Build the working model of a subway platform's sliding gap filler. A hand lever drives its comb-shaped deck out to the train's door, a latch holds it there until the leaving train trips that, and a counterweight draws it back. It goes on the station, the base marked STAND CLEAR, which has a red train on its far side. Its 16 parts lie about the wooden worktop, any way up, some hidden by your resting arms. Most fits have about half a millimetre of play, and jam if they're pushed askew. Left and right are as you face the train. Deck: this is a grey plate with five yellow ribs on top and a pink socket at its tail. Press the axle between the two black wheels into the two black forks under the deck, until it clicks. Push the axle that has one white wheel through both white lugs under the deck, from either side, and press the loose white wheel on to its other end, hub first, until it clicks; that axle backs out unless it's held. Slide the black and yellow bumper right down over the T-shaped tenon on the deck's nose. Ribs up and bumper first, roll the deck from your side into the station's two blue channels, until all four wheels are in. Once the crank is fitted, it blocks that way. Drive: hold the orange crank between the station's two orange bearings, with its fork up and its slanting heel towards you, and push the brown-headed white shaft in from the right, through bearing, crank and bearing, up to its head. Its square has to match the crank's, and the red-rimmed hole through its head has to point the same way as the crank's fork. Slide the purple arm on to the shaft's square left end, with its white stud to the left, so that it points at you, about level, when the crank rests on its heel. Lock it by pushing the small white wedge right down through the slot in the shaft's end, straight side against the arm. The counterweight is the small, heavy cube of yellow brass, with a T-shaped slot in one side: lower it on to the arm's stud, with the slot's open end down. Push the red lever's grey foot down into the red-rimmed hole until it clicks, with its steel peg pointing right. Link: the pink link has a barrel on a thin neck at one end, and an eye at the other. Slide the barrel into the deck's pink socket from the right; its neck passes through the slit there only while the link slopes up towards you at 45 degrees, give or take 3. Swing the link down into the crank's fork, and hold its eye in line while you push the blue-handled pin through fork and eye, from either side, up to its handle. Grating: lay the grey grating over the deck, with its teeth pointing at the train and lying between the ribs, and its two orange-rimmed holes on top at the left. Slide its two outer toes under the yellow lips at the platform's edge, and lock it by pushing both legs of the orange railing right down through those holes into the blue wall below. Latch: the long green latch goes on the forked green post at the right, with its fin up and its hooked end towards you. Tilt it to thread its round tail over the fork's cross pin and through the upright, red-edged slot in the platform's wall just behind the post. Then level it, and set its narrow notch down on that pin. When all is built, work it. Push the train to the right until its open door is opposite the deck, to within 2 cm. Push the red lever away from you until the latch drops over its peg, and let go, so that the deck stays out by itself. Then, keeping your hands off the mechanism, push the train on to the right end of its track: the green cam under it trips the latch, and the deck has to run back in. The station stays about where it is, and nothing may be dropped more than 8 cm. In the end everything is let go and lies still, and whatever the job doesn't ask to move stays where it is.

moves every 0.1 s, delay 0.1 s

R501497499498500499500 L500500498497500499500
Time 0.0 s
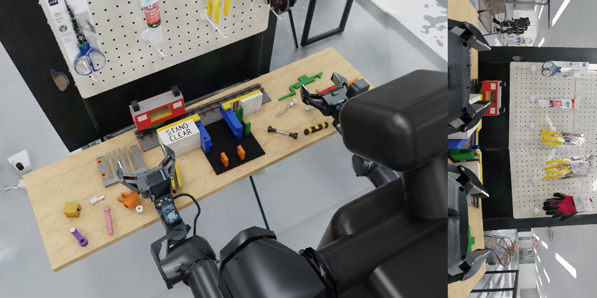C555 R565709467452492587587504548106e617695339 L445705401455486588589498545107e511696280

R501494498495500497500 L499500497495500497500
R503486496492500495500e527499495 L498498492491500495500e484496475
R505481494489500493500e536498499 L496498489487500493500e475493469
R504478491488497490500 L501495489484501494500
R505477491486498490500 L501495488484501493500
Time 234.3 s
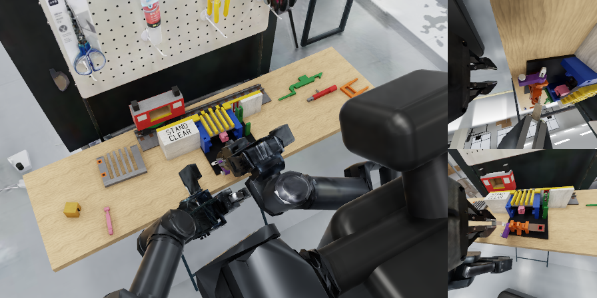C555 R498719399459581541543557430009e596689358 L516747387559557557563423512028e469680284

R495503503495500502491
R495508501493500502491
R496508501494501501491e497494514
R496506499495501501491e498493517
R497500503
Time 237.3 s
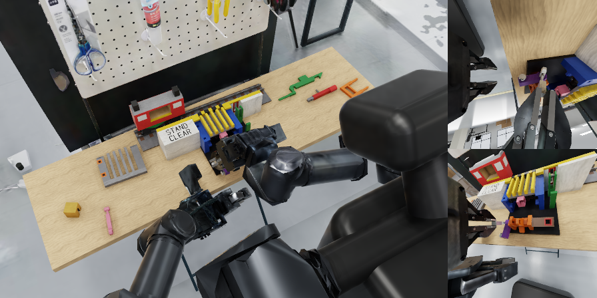C555 R494725402457586528539546420009e594682373 L516747387559557557563423512028e469680284

hold
R499500500
hold
R499501501
R498502501
R498504502
R498504502e499496506
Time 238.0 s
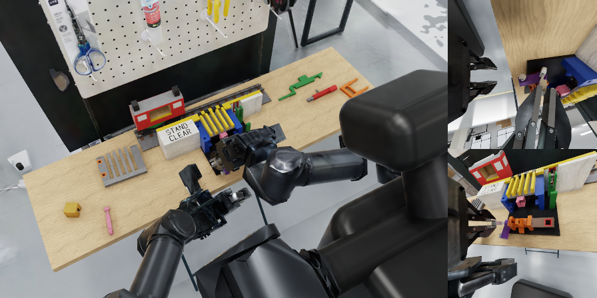C555 R494726402457586528540546421009e594682374 L516747387559557557563423512028e469680284

R499505502e500496507
R500505504
R500505504
R500505504
R499506504
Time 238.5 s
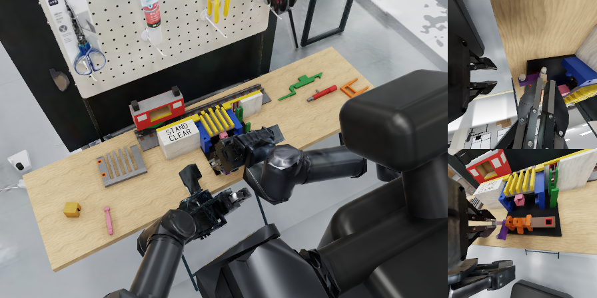C555 R493729403456585528540546421009e594681375 L516747387559557557563423512028e469680284

R499504502
Re499497504
R500500500
R500500500
hold
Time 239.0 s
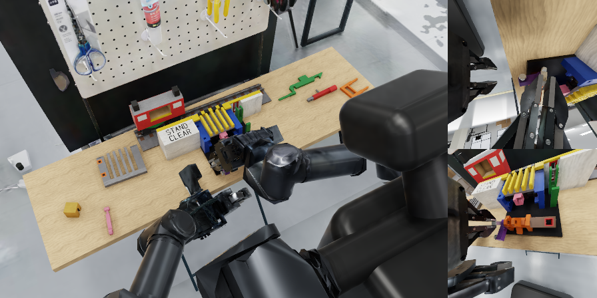C555 R493730404456585528539546420009e594681376 L516747387559557557563423512028e469680284

hold
hold
R500500500500500500515 L500500500500500500495
R500500500500500500515 L500500500500500500495
R500500500500500500512
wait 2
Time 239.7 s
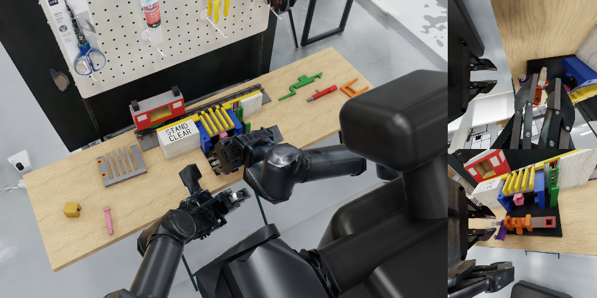C555 R493730404456585528539546421022e594681376 L516747387559557557563423512024e468680284

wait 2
R502496499 L495499494500499502500
R504491497 L489498488500499504500
R510486498 L480496481500498507500
R514484500499499500500 L474494477500497509500
R514486502 L476495477500498508500
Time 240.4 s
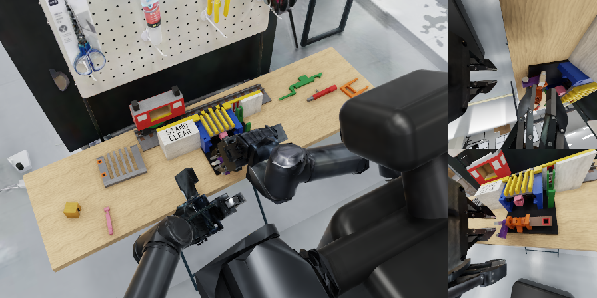C555 R496726402457586527540545420023e596680378 L511746382553561558568428513024e466677278

R519489509499499499500 L475495478500498509500
R526493513498498498500 L472495478500497510500
R530493518498498498500 L470494477500497510500
R519495513 L482497485500499506500
R520497514499499499500 L481497487500499506500
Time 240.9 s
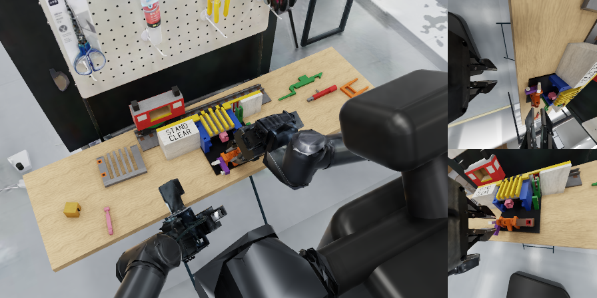C555 R507722406458588523543541420023e606678384 L498743372540568561578440516024e459667266

R526497515497498498500 L473495485501498509500
R533497522497499498500 L466494482500497511500
R522498516 L480496487500499506500
R523499515499499498500 L479496489500499506500
R528500515497497498500 L471495488500498509500
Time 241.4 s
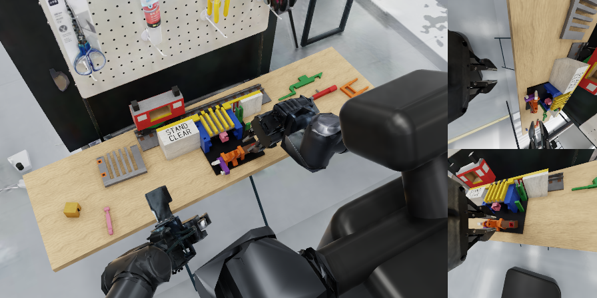C555 R518721413460590518547537420023e618676388 L486741366529572563585450518024e455658260

R534499522497498497500 L465494487500497511500e493479489
R524499516 L478497490500498507500e497487492
R522499515499499499500e519497500 L478497492500499506500
R527500515497497498500 L470495491500498508500
R535502520497499497500 L464493492500498510500
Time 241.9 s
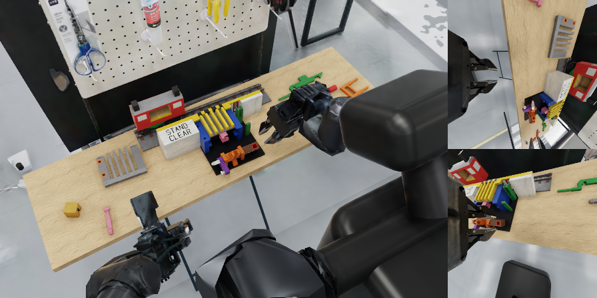C555 R530721420462592511552531421023e629672390 L472739361516575564590462522024e452650256

R524500515 L478496493500499506500
R524501515498499498500 L477496495500498506500
R527501515497497498500 L469495495500498508500
R535501523498499497500 L463494496500498510500
R524501515 L475496497500499507500
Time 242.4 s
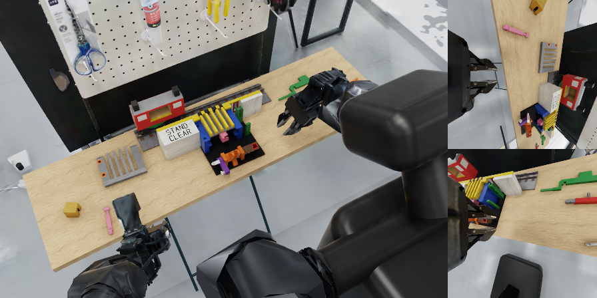C555 R544721428465594505556526421023e639668391 L457736358503576565594475525024e449641256

R524502515498499498500 L476496498500499506500
R527503516497497498500 L468495498500498508500
R535503523498499497500 L461494499501497510500
R524501515 L475496500500498506500
R524502515498500498500 L477497500500499505500
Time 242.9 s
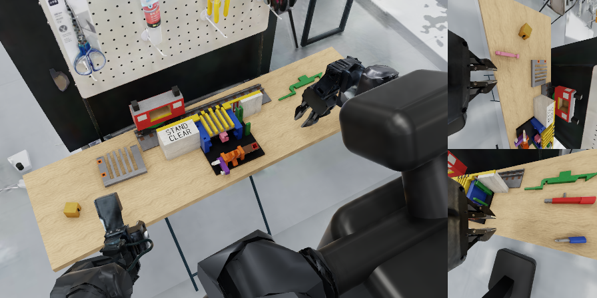C555 R557723435468595501560520422023e647663391 L443734357491575565595487528024e447636257

R527503515497498497500 L471494502501499507500
R534503522497498497500 L465492504501498508500
R522501515 L477494504500498505500
R524502517499500498500e504499498 L485495503500499504500
R527503516497498498500e503500498 L487496503501499503500
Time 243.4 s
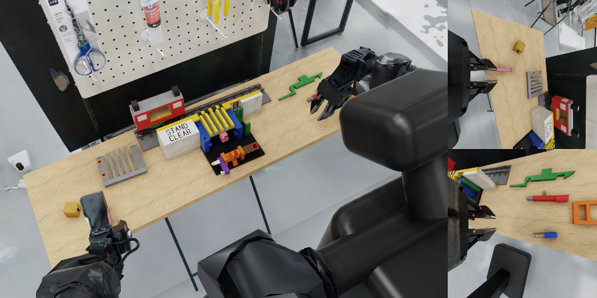C555 R569724442472596495563515424023e651659392 L432733358482574565595496530024e447636257

R532506519497499497500 L485496503501499503500
R521504513 L490496503
R521502514498499498500 L495497502
R526503516497497498500 L497498502
R533505521497498497500 L498498502
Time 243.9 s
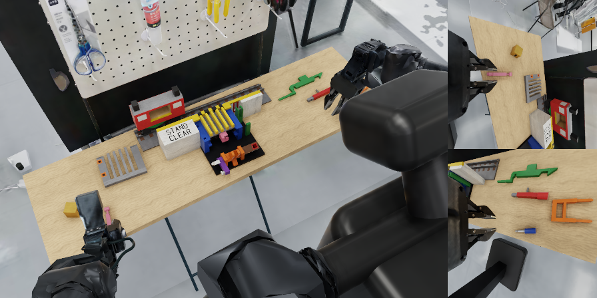C555 R582727449475596489567508426023e652658392 L428732358480573565595499531024e447636257

R522503514 L498498502
R517503513499500499500 L498498502
R517504511498498499500 L498498502
R518504511 L498498502
R513503509499499499500 L498498501
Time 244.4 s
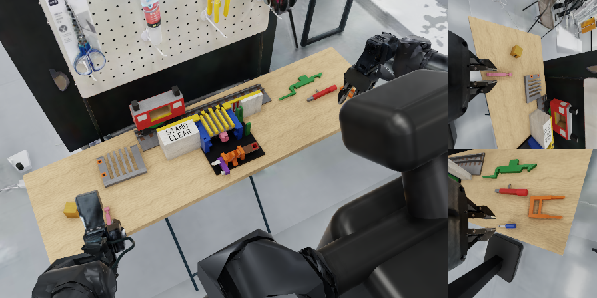C555 R594729456479597485569504428023e650656394 L428732358480573565595499531024e447636257

R511502507 L498498501
R507501506499499499500 L498498501
R506501505e493503502 L499498501
R504502504 L499498501
R504502503499500500500 L499499501
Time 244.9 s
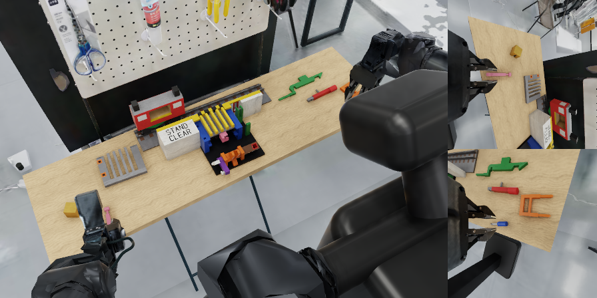C555 R599730459481597483570501429023e648656396 L428732358480573565595499531024e447636257

R505502503
R505501504
R504501503499499499500
R501501502
R498499501
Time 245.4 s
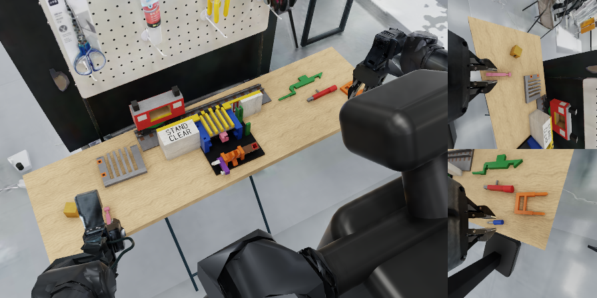C555 R602731461481596481570500429023e646656397 L428732358480573565595499531024e447636257

hold
hold
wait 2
L498505504
L496510509
L495510511
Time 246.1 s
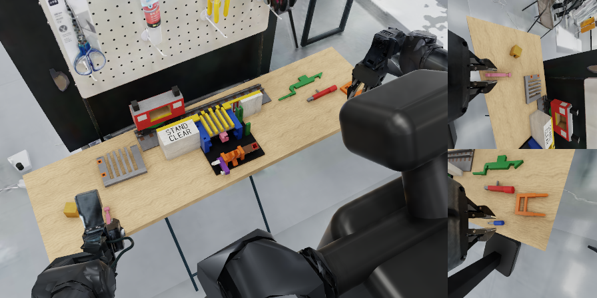C555 R601731461482596481570500429023e645656397 L427733359480573565595500530024e448639257

L496508510
L497507508
L499506507
L499505505
L499505505
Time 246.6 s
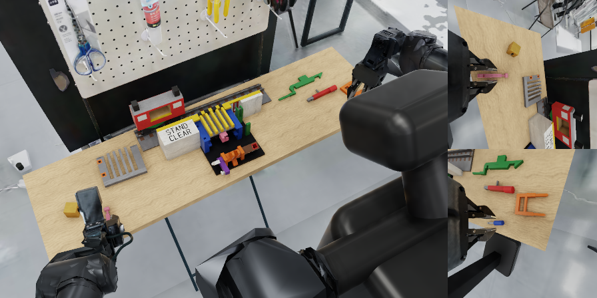C555 R602731461482596481570500429023e645656397 L425737363479573565595499531024e450648259

L499506504
L500506505
L500504503
L500502501
hold
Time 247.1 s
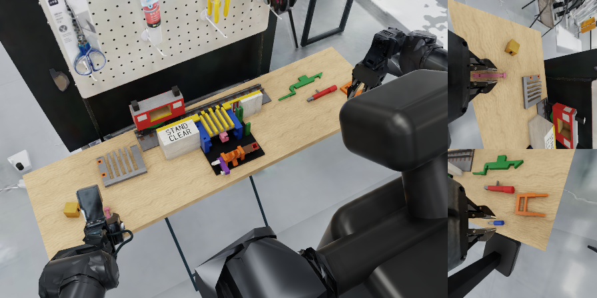C555 R602731461482596481570500429023e645656397 L425739365479573565595499531024e451651260

L501502499
hold
hold
hold
hold
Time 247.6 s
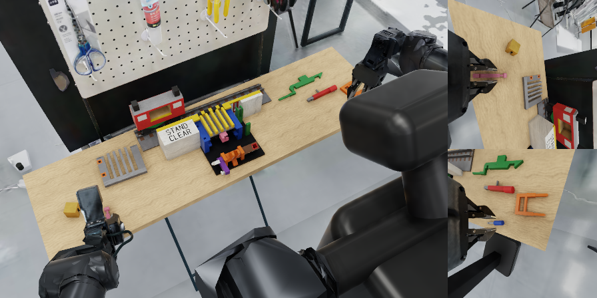C555 R602731461482596481570500429023e645656397 L425739365480573565595499531024e451652260

hold
L500500500500500501476
L500500500500500501476
L501500500500500500487
L501500500500500500491
L501500500500500500491
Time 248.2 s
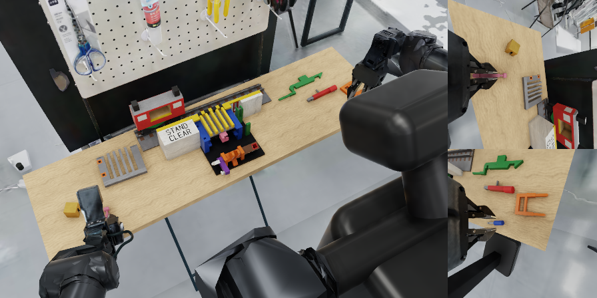C555 R602731461482596481570500429023e645656397 L424739365479573565595500531009e451652260

L501500500500500500491
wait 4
R498507498501500500506
R496513497501499500506
R498511496
R498510497
R498511498
R497511497
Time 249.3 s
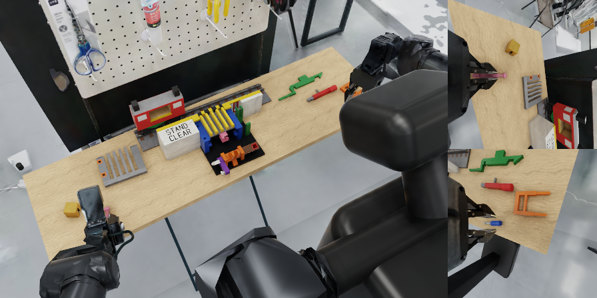C555 R601735460482597482571500430028e644657397 L425739365479573565595500531009e451652260

R497509497
R498509497
R498509497
R498509497
R498507498
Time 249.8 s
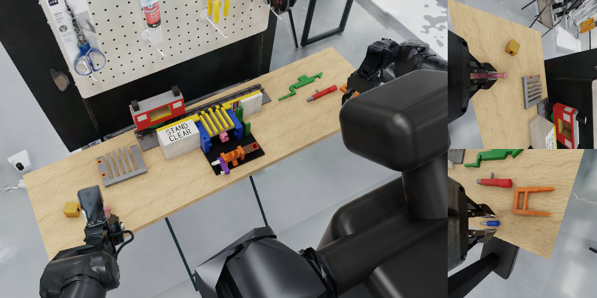C555 R600739459482597482571500430028e642658397 L425739365479573565595500531009e451652260

R499504498
R500502499
hold
hold
R500501500501500500471
R500501500501500500471
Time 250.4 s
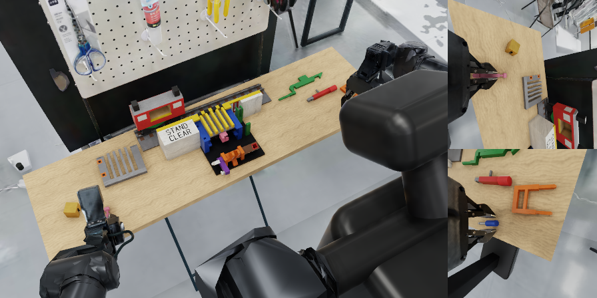C555 R599740459482597482571500430023e641659397 L425739365479573565595500531009e451652260

R501501499500500500483
R501501499500500500486
R501501499500500500486
R501501500500500500486
hold
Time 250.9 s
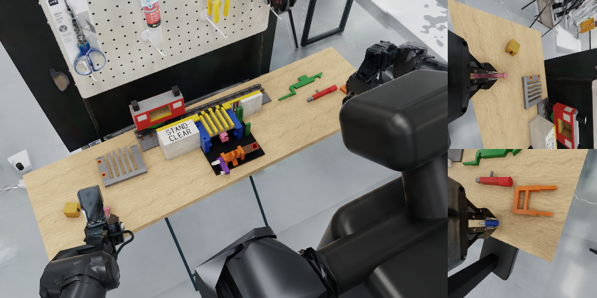C555 R599740459482597483571501430014e642659397 L425739365479573565595500531009e451651260

hold
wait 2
R501496499 L500495500
R500491499 L501489500
R495485496503500502490 L507480506498500499491
R489482494506501504490 L514474511496499498491
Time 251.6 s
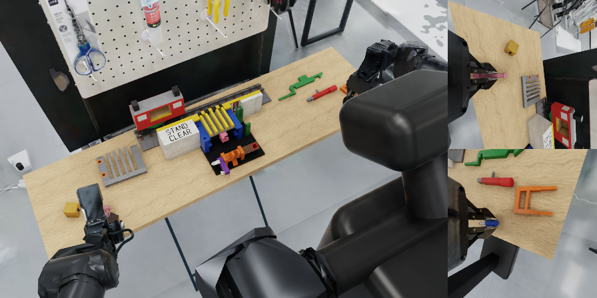C555 R598738459481597484571502430014e644659396 L426737365479574564595499531009e450650260

R494489494504500503490 L509478512
R492496491505500504490 L511481515498500500491
R485497490508502506490 L520484516495499499491
R483497485508501507490 L526477524496500498491
R492499489504500504490 L516484517
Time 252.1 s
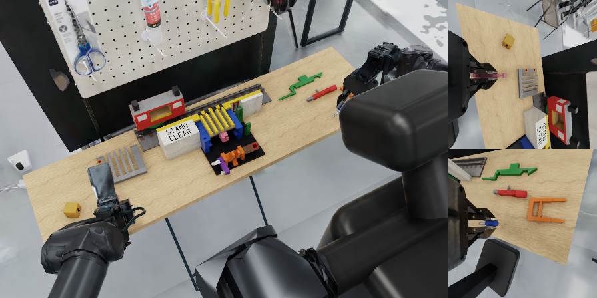C555 R591733455472596496568517429014e654658390 L434728370480580557594500534009e449650264

R491499489505501503490 L515485518499500498491
R484497490509502506490e513507484 L522487518495499498491
R481498484509501507490e513509481 L527482524495500498491
R489502487504501505490 L518485520
R488501487505500505490 L517487520498500498491
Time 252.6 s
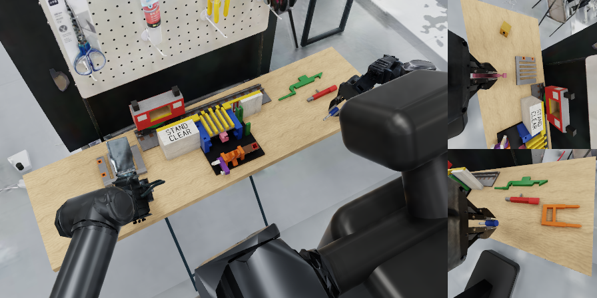C555 R584732451463593510564533430014e660660384 L445722378482585550594499534009e450657274

R484497490509502506490 L523489519494499497491
R481499484508501506490 L528485525495499497491
R488500487505500504490 L518488519
R488499488506501505490 L519490519497500498491
R484497489508502507490 L524491519494499498491
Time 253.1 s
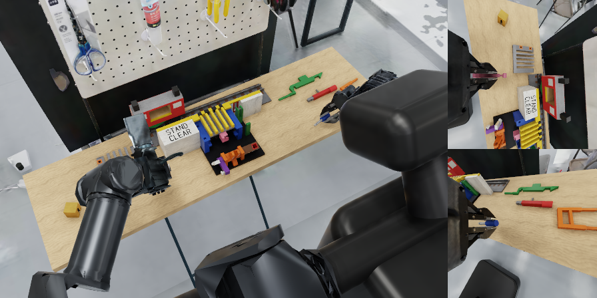C555 R576732446455586523558548434014e664662379 L456717386485589542593498537009e453663287

R481499484508501507490 L529489525495500497491
R487500488505501504490 L519492518497500498491
R486500487505501505490 L519494518496499498491
R481498488508501507490 L524495520494499498491
R479500482508501507490e497517482 L531493524495500497491
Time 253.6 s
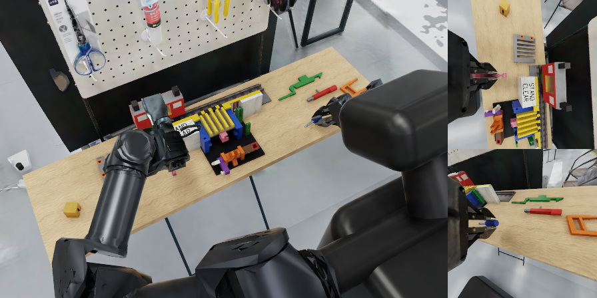C555 R569730442447577537550563441014e665665374 L468714394488594532592499539009e456665302

R485501486505501505490e497513486 L520494517497500498491
R485500486504501506490 L519496517496499498491e500486524
R482497488508501506490 L524498520494498498491e502483530
R479499483508501507490 L527496523494500499491
R485501486504501505490 L519497516496500499491
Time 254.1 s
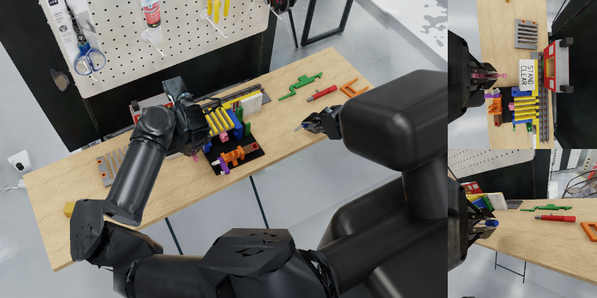C555 R560729437441564549542576450014e663671367 L481713403492597523591498541009e460662317

R485501487505501505490 L519499517496500499491
R481497488508501507490 L524501520494499498491e510483531
R478500483507501508490 L531500523494499497491e513479535
R486500488505501505490e491513485 L515498516496500501491
R486501488505501505490e490514484 L518501516496500500491
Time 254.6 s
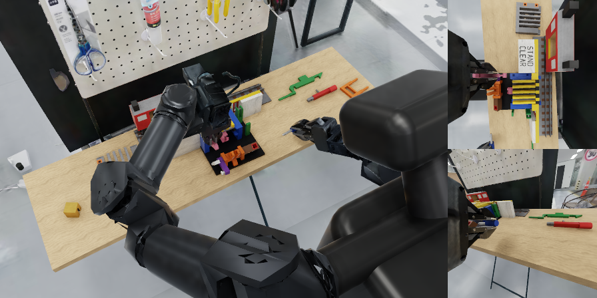C555 R552728431436551558532586460014e659677361 L493714412496599513591498542009e467657332

R483498488508502507490 L523504519494499498491
R479500484508502507490 L530504522494499497491e527479535
R486502488504501505490 L517502515497499499491e513479523
R483500487506502506490 L509505513497500502491
R479497486510503508490 L512511512496499500491
